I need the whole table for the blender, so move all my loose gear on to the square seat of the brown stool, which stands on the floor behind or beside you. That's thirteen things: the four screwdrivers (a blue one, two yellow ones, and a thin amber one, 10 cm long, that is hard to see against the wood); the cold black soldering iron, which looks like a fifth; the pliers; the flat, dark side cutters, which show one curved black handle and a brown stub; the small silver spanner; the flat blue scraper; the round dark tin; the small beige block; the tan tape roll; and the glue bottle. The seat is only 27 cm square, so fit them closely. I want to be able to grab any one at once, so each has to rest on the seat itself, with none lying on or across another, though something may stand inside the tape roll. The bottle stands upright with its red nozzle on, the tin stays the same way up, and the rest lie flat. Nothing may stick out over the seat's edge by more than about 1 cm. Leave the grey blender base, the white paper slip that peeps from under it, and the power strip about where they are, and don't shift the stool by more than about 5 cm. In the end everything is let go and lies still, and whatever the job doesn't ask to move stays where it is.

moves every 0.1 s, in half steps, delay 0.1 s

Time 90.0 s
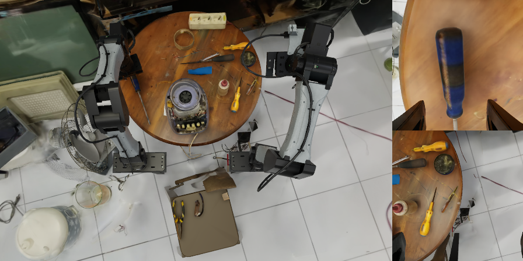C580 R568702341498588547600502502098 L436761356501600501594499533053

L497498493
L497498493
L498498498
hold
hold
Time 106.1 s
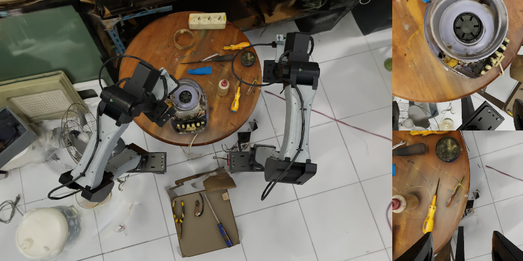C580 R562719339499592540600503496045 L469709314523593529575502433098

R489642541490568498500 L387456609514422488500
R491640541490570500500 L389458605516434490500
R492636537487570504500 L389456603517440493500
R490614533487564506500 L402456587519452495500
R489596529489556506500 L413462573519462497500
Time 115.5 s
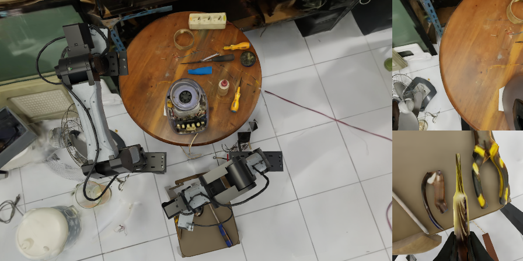C580 R491801226498598480401501515011 L433701343500588548600500499098

R502494502
R500494502
R500496502
R498496502
R498496502
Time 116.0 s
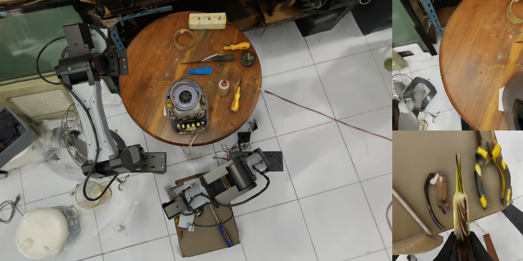C580 R491801226499598479401502515011 L433701343500588548600500499098

hold
hold
hold
R502502502
R502502502
hold
R502502502
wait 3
R502512502
R500522502
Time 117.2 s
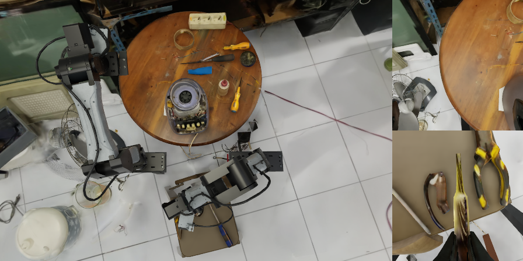C580 R491801226498598479401502515011 L433701343500588548600500499098

R497538504
R497552504
R497580508500502498490
R496594512500504498490
R494582509
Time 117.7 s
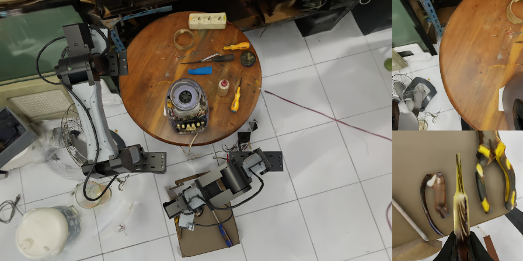C580 R492807226499598479401502515011 L433701343500588548600500499098

R488572508
R481560503497504506490
R482558501497504506490
R484546501
R484538499
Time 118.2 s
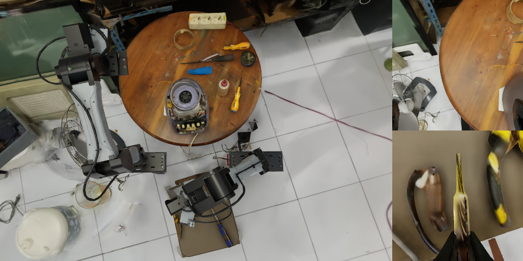C580 R493820228500598480401503517011 L433701343500588548600500499098

R482534499
R486534500
R489534502
R491532503
R491528503
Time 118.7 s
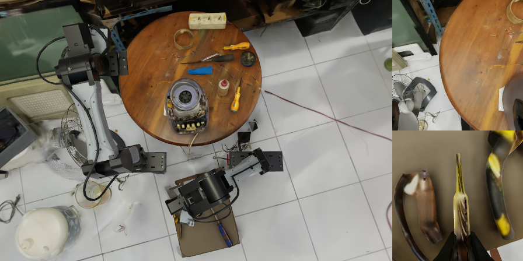C580 R492824228499598479401502517011 L433701343500588548600500499098

R491528503
R491528503
R493528505
R495528505
R495522505
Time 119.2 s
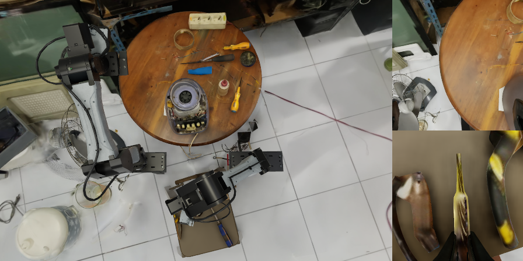C580 R491826227498598479401502517011 L433701343500588548600500499098

R495520505
R495518505
R497518506
R497518506
R499514504
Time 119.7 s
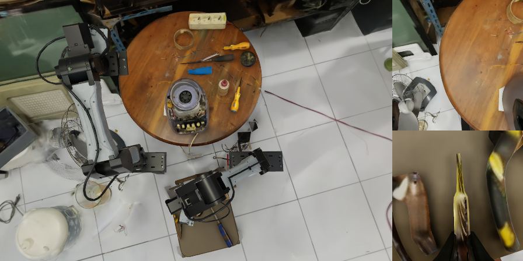C580 R491827228498598479402502517011 L433701343500588548600500499098

R498508502
hold
hold
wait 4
R502502502502500498514
R502502502500500498509
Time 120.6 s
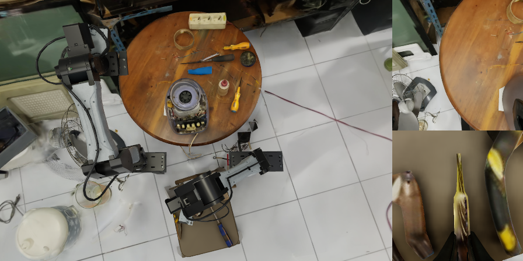C580 R491828228498598479402502518012 L433701343500588548600500499098

R502502502500500498507
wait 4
R496496501502500502500
R492488499
R490476498501500504500
R487466496499498506500
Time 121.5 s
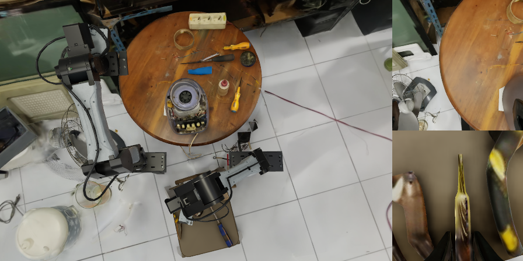C580 R491828228499598479402503518020 L433701343500588548600500499098

R485442493499498508500
R483420493499498508500
R485382495497500508540
R492360501497502506540
R510344524500506502540
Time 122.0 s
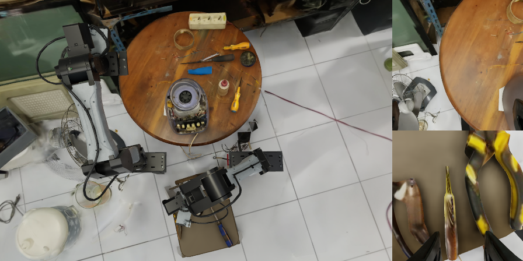C580 R487818226494597477402498518048 L433701343500588548600500499098

R525338543502512498537
R545348570505520493528
R558358587508526489510
R574370604508534487500
R585378610509538485500
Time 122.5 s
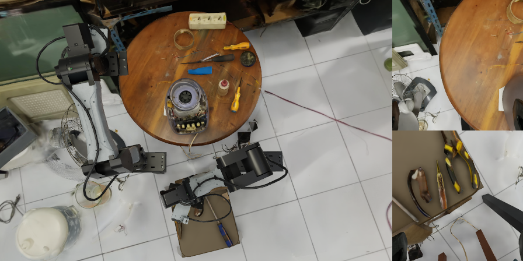C580 R486786235486596476405493530095 L433701343500588548600500499098

R596384615507544483500
R602390616507548481500
R610396618508554479500
R613398614506558477500
R605396613504568476500
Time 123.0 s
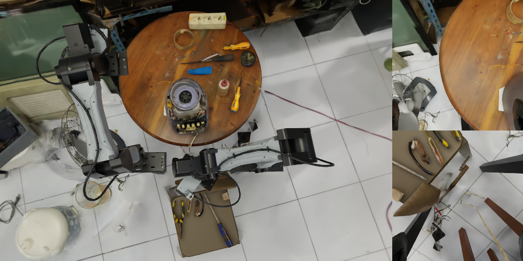C580 R498762258482597484420495559095 L433701343500588548600500499098

R599394612504574476500
R594406617502584474500
R593414621500590474500
R590430627500594476500
R584440628497594479500
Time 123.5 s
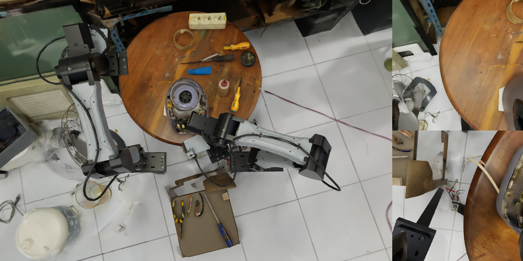C580 R510742286485599496466499594095 L433701343500588548600500499098

R588456626495592481500
R588464626495590483500
R595476623496584485500
R598484620496580487500
R600498618497572491500
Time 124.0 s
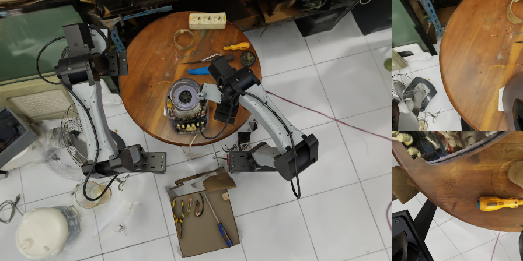C580 R526736318494600500532502595095 L433701343500588548600500499098

R598506618497568491500
R589520622499558494500
R578528631503552494500
R562540638505542497500
R551546642507536497500
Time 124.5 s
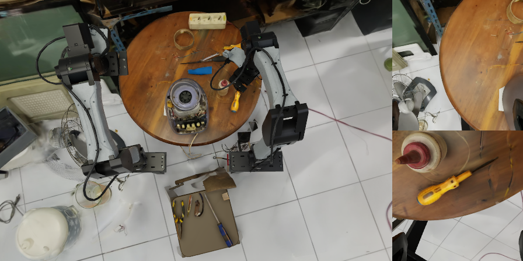C580 R546742344499600496571504571095 L433701343500588548600500499098

R537552642507530497500
R530554637506526499500
R520550613506522499500
R513542593506516499500
R505528558504512499500
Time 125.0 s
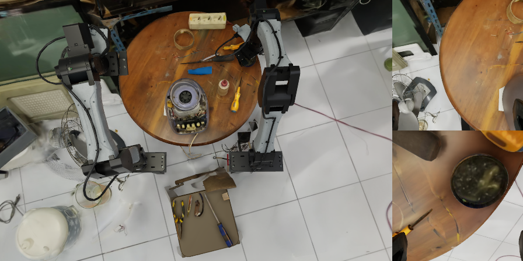C580 R553757372499600496583503556095 L433701343500588548600500499098

R500518538504508499500
R499504516504504499500
R501492508
R501486504
R500486502
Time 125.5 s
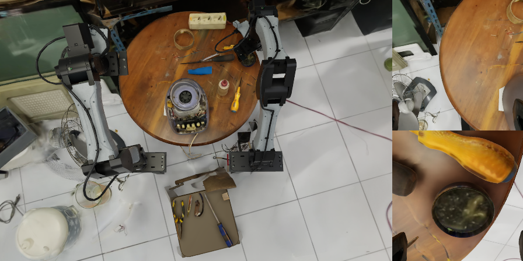C580 R554763378499600497585503553095 L433701343500588548600500499098

R500486500
R500486500
R500486500
R500488500
R500488500
R500488500
R500488500
R500488500
R500488500
R498488500
R500490500
R498494500
hold
